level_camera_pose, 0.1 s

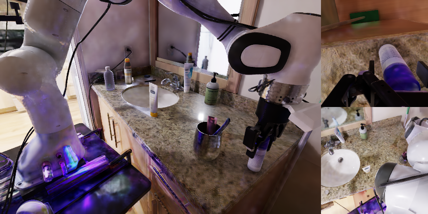R 290 319 357, 0 100 0, -90 0 -44, 66. Camera 387, 0 44 90, 100 -1 0
R572580339500600500410500456066

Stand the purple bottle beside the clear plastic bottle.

R572579339499600500410499456066
